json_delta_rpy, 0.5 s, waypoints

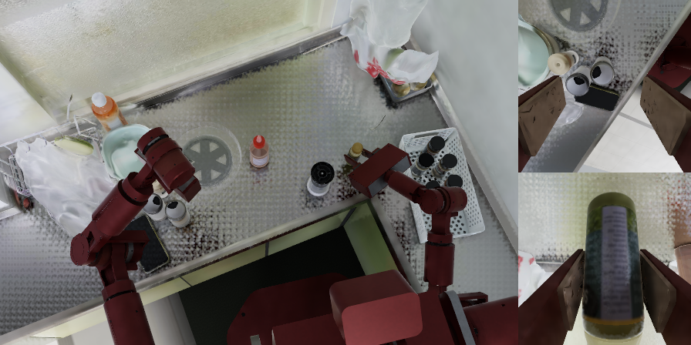R 484 -183 80, 71 35 -62, -44 90 1, 32. L 451 280 266, 0 0 -100, -80 -60 0, 54. Camera 66 167 1497, 29 -6 -96, -22 -98 0

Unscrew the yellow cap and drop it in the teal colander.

{"right": {"position": {"x": 20.3, "y": 105.2, "z": 70.6}, "rotation": {"roll": -0.3, "pitch": -0.3, "yaw": 9.4}, "grip": 0.00}, "left": {"position": {"x": -12.9, "y": -123.0, "z": -17.6}, "rotation": {"roll": -0.1, "pitch": 0.2, "yaw": -27.9}, "grip": 0.71}}
